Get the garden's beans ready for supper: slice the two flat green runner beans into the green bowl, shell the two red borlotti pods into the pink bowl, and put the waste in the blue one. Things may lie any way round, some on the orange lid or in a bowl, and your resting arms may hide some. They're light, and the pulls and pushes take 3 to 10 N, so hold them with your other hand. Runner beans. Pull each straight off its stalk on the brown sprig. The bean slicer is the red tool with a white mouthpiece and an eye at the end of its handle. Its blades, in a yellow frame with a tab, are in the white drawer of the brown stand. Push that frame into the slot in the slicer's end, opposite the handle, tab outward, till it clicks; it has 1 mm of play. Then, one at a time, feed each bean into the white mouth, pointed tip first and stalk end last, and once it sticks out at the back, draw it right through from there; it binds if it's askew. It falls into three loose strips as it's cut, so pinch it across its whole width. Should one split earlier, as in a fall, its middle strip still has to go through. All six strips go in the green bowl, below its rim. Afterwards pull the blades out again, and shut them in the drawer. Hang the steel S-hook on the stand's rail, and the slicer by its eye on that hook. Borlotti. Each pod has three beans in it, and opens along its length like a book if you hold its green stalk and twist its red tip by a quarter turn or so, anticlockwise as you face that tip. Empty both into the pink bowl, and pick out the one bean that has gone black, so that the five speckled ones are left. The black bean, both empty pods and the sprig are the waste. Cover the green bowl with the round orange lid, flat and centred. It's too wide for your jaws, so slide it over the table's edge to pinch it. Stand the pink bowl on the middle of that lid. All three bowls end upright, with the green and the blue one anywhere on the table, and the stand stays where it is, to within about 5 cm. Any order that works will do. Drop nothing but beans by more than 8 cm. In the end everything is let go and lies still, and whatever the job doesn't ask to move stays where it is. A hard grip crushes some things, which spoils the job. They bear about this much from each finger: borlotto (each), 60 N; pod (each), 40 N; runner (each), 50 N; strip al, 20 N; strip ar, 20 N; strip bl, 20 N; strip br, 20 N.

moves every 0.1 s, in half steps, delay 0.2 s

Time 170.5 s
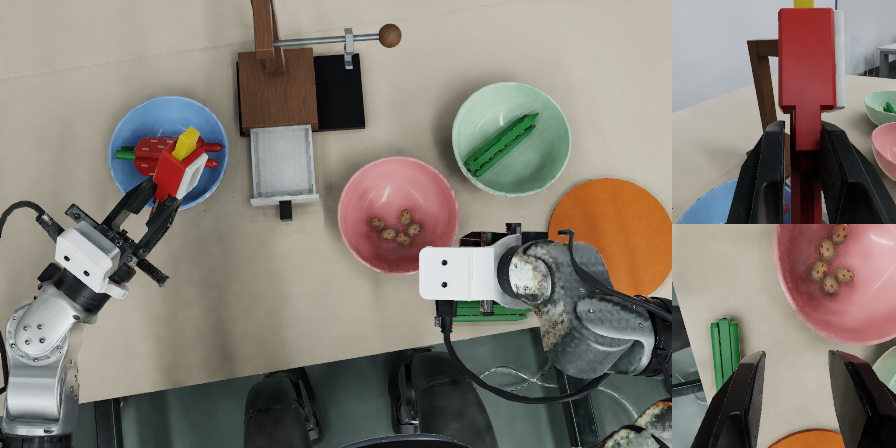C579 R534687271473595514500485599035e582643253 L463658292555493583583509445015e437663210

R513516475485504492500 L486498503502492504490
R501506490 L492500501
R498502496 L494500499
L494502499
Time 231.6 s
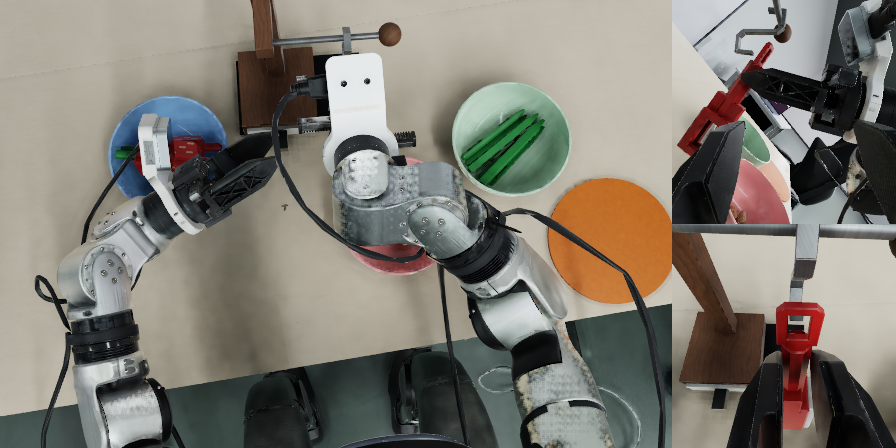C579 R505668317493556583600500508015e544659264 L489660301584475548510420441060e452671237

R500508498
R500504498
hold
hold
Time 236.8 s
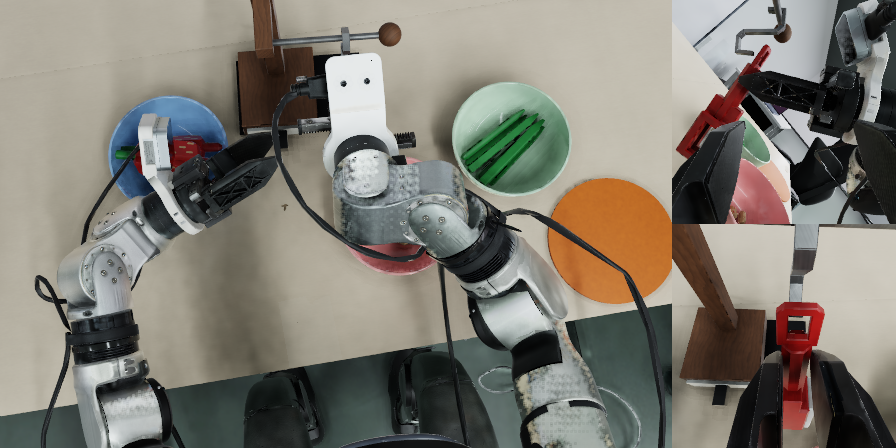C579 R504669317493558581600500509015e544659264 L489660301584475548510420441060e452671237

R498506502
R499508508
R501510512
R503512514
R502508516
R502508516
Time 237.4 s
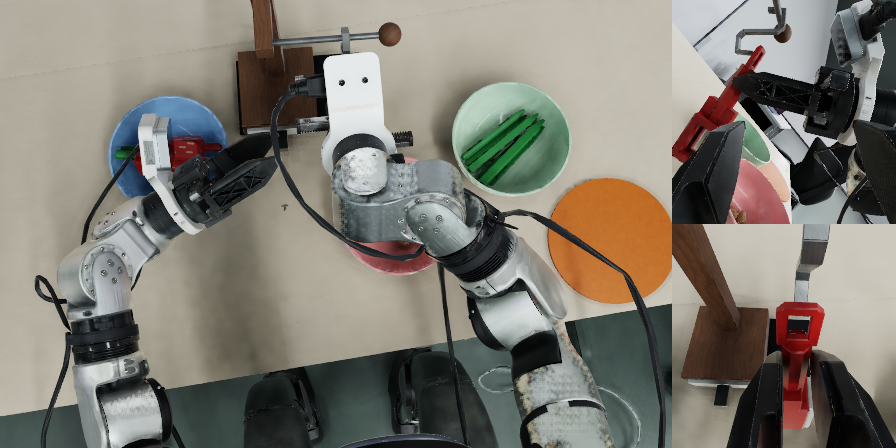C579 R504671318492558581600501509015e544659264 L489660301584475548510420441060e452671237

R502506516
R504504517508502497490
R504502517516502498490
R504502517524502500490
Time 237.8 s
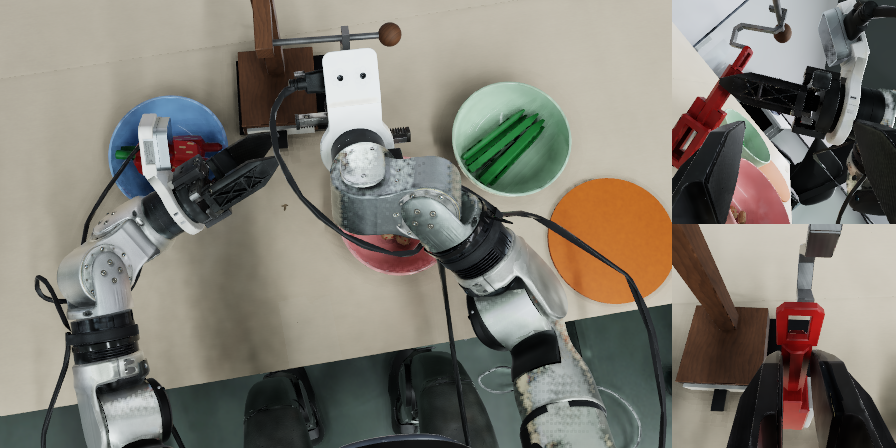C579 R503673320492558581600501509015e544660264 L489660301584475548510420441060e452671237

R503502514528502501490
R500498516530502501490
R500496516530502501490
R503494512520502500490
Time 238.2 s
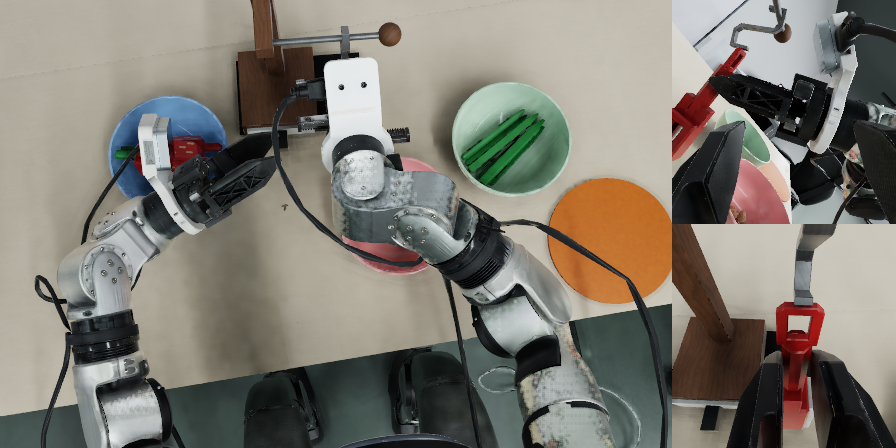C579 R503675321492547588600501509015e545662262 L489660301584475548510420441060e452671237

R503492506512500499490
R502494504506500499490
R504496504
R504498504
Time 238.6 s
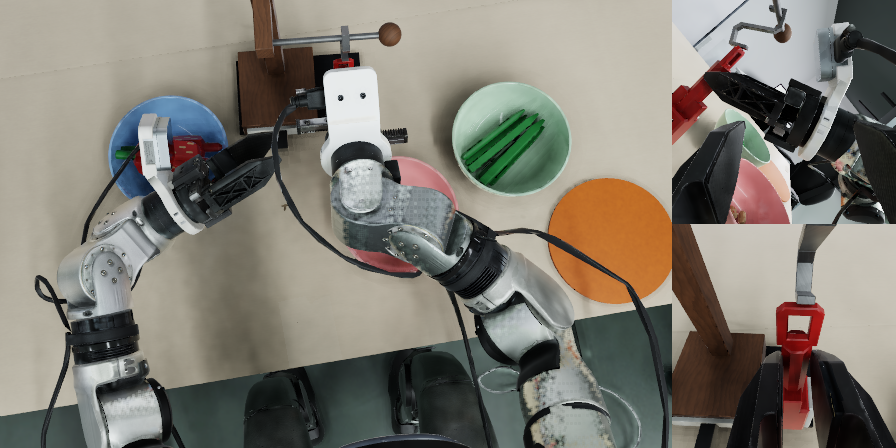C579 R503674323492541591600500509015e546664261 L489660301584475548510420441060e452671237

R504498502
R504498502
hold
hold
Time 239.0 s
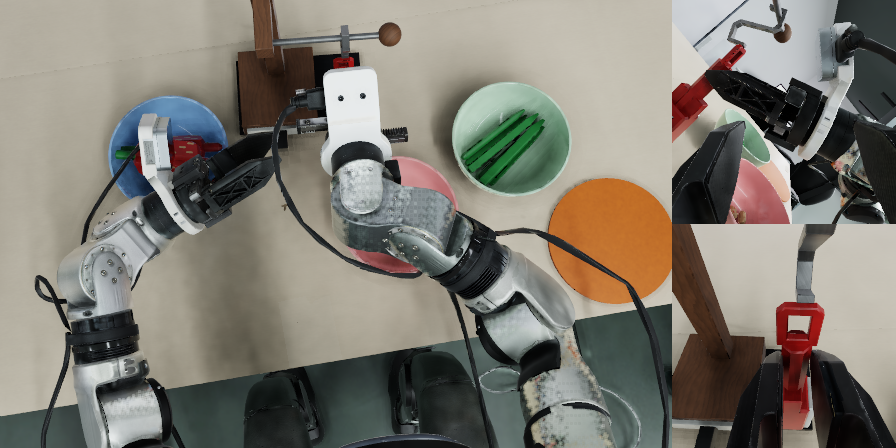C579 R504674323492540591600500509015e546664261 L489660301584475548510420440060e452671237

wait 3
R501498492494500499490
R502496484486500499490
R500492478478498500490
R496486478478496502490
R494484477476496502490
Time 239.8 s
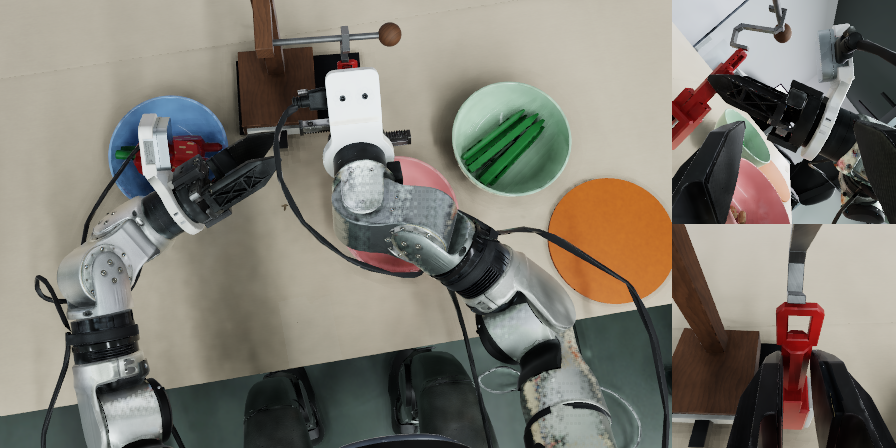C579 R505674321494545589600499507015e546663262 L489660301584475548510420440060e452671237

R494486477476496500490
R494486483480498500490
R497490488486498501490
R495492491492498501490
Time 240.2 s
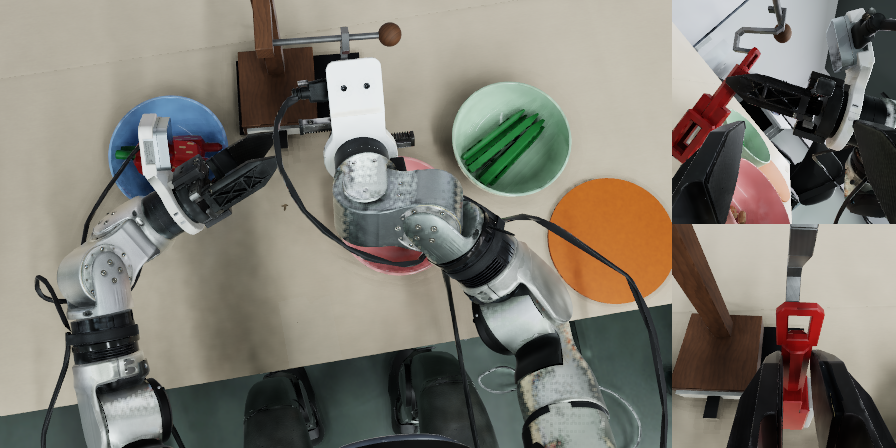C579 R505671318494555583600499508015e545660263 L489660301584475548510420440060e452671237

R494494495
R494496497
R492498497
R492498497
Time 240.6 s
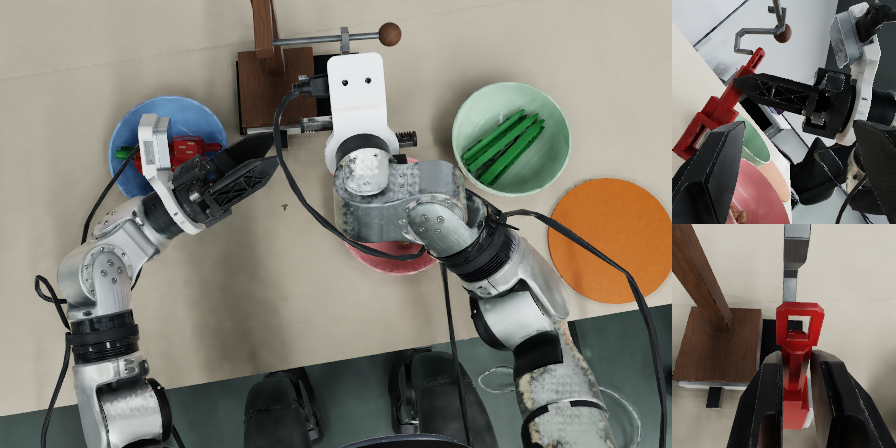C579 R505671318494558581600499508015e544659264 L489660301584475548510420440060e452671237

R492498497
R494498497
hold
hold
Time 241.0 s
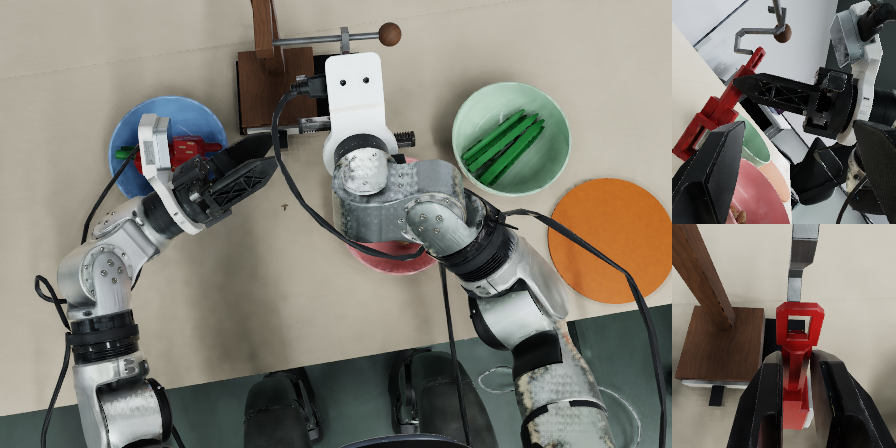C579 R504670317493558581600500509015e544659264 L489660301584475548510420440060e452671237

hold
hold
R500498504
R499498506502502500490
R499498508
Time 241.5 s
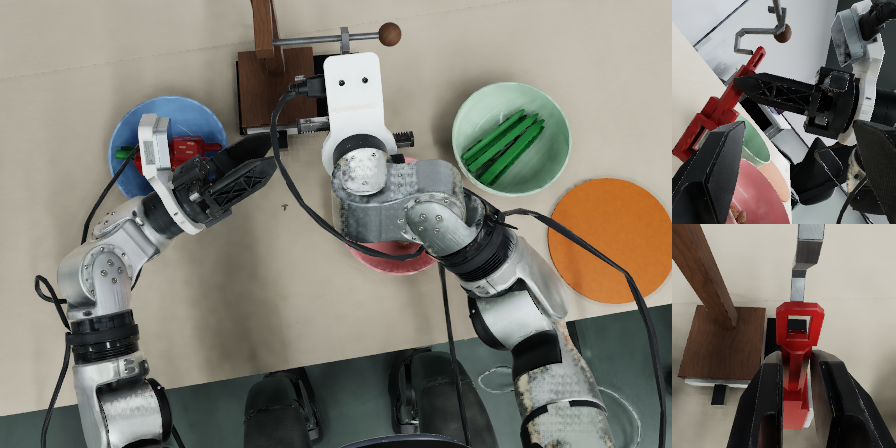C579 R504670317493558581600500509015e544659264 L489660301584475548510420440060e452671237

R499500510
R501502510
R501504510
R501502506
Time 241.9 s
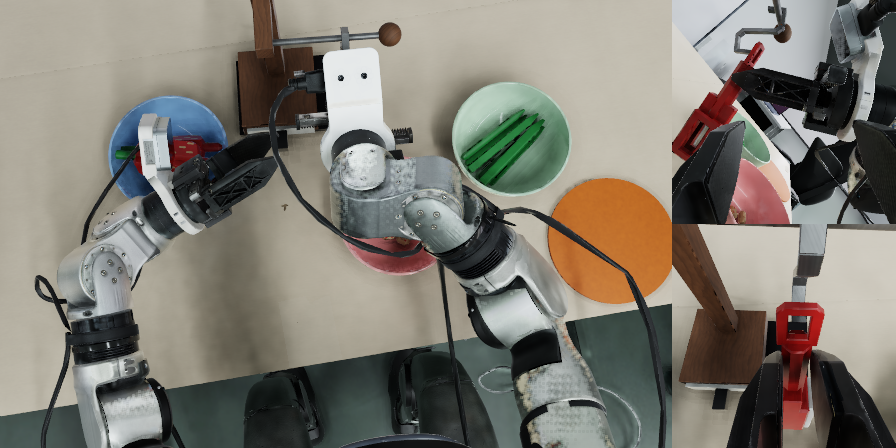C579 R504670319493558581600500508015e543658264 L489660301584475548510420440060e452671237

R504500504
hold
hold
hold
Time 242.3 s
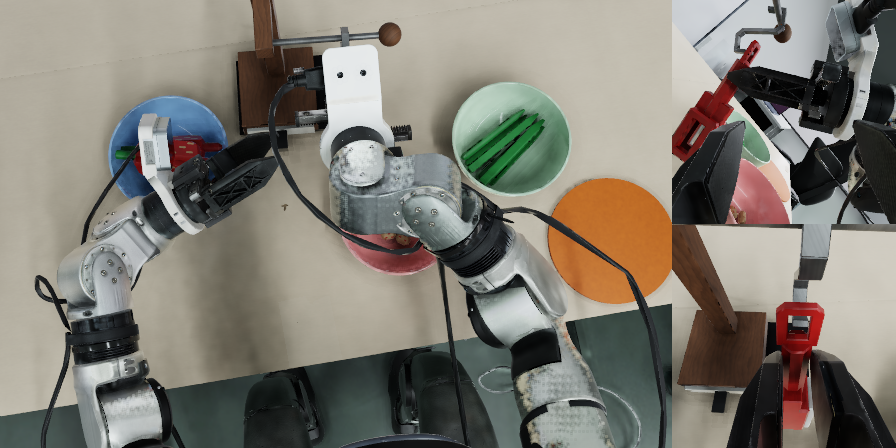C579 R504670319493558581600500508015e543658265 L489660301584475548510420440060e452671237

hold
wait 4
R498504504
R497506506
R499510510
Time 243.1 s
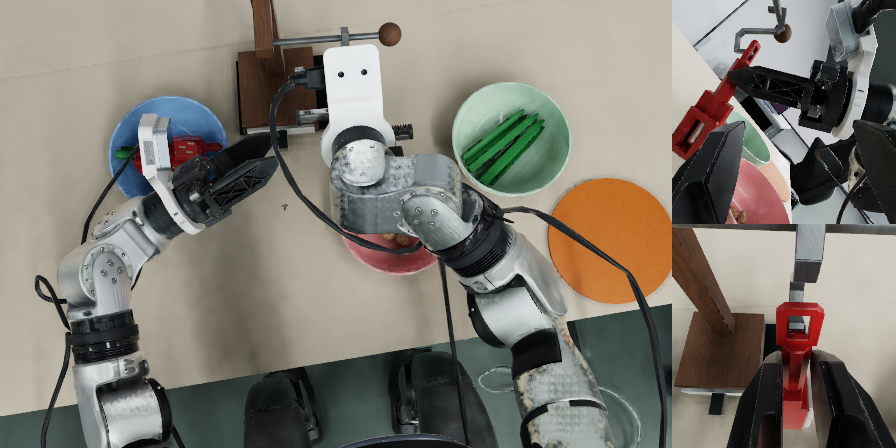C579 R504670319493558582600500508015e543658265 L489660301584475548510420440060e452671237

R499512510
R499510510506500499490
R501510510514500499490
R501510510520502502490
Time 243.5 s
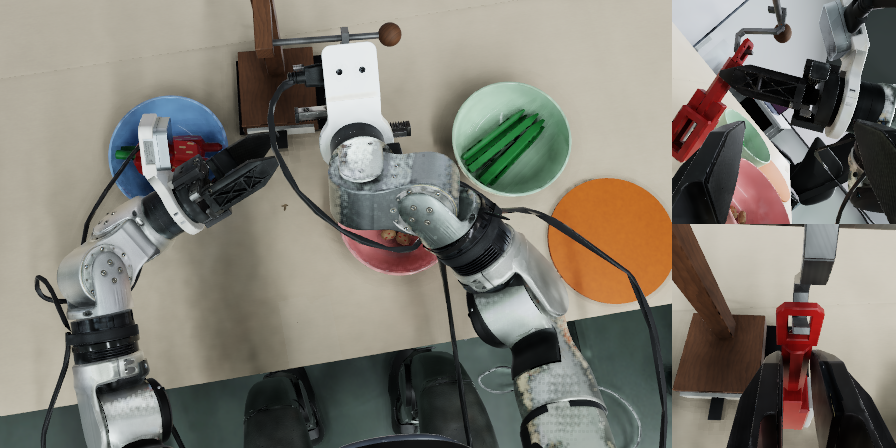C579 R504672321493557582600500508015e544658264 L489660301584475548510420440060e452671237

R499508510524502502490
R497504510526500503490
R499504508526500503490
R501502506518500502490
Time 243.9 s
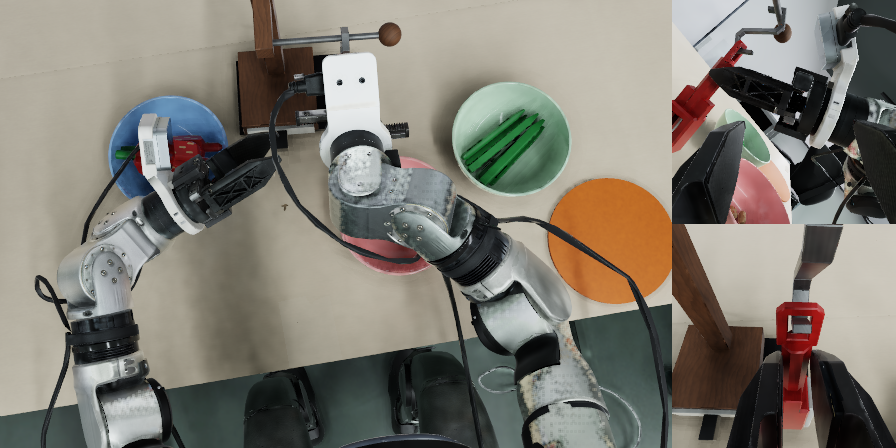C579 R503674323493546589600500508015e545661263 L489660301584475548510420440060e452671237

R500500502508500501490
hold
hold
hold
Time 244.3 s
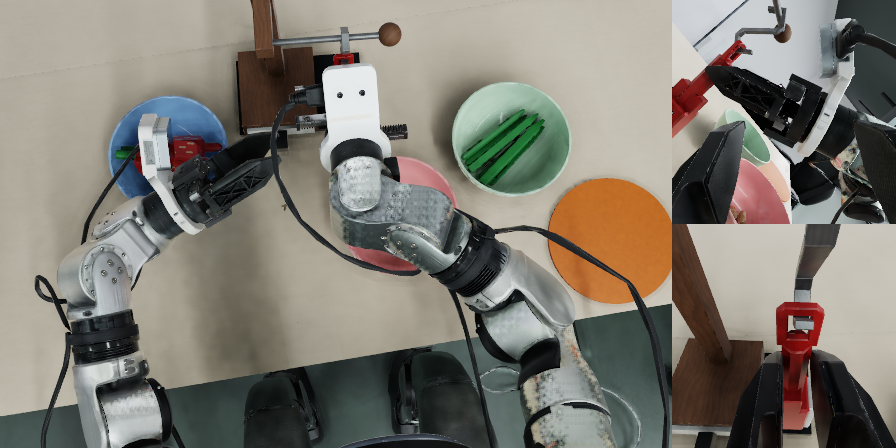C579 R503674324493539592600500508015e546663262 L489660301584475548510420440060e452671237

R500502500500500500522
R500502500500500500522
R500504500500500500517
R500504498
hold
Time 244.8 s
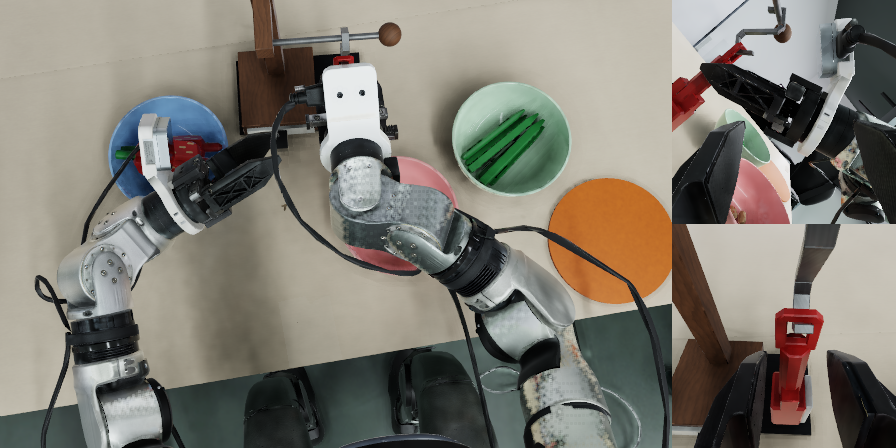C579 R504673324493539592600500508035e546663262 L489660301584475548510420440060e452671237

hold
hold
hold
hold
